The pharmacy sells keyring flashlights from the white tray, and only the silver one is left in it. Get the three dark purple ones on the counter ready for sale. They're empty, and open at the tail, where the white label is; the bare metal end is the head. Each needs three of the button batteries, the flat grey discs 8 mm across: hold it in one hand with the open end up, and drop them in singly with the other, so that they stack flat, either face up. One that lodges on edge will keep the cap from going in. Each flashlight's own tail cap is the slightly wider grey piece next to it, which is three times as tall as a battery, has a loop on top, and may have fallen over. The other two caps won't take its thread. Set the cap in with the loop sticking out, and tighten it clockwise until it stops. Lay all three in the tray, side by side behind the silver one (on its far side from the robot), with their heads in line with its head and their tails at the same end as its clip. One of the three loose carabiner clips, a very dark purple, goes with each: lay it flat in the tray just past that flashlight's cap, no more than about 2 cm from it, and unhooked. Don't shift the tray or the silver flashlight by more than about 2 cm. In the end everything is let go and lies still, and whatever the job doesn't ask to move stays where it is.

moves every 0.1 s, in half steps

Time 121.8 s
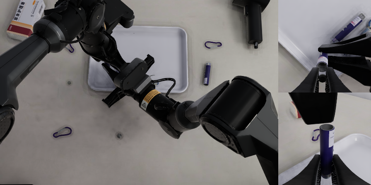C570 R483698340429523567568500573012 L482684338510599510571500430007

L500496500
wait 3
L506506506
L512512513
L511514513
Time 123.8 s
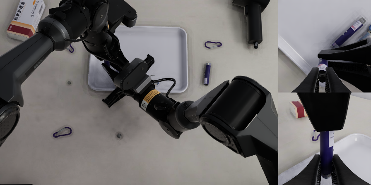C570 R483698340429523567568500573012 L483686339510599509571500430007

hold
hold
hold
L500500500500502500514
L500500500500502500508
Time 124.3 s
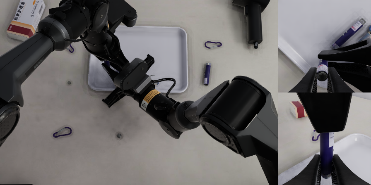C570 R483698340429523567568500573012 L483686339510599510571500430011

hold
hold
hold
hold
hold
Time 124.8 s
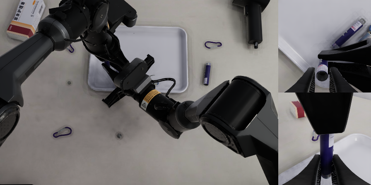C570 R483698340429523567568500573012 L483686339510599510571500430015

L486490496
L472478490
L434502477498488501500
L403526465498476501500
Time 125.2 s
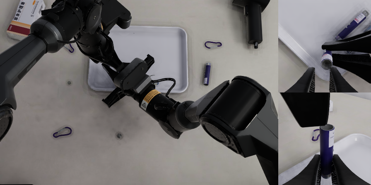C570 R482698340429523567568500573012 L477686337509599509572500431015

L392570463500458500500
L399598467502444499500
L419600477504442499505
L432592484506444498505
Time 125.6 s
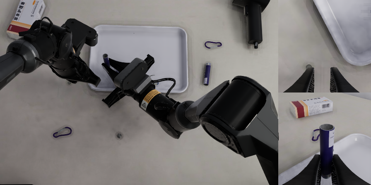C570 R483698340429523567568500573012 L462701331505599510588500453018

L456572495506464498500
L475562501502480499500
L490544501500492500500
L494532500
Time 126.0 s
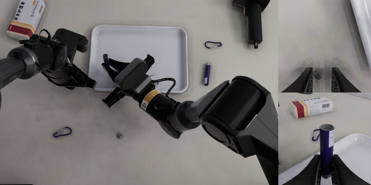C570 R483698340429523567568500573012 L458710331505599513593501463020

L495518497
L494510495
L494506494
L494506494
L494504494
L494504494
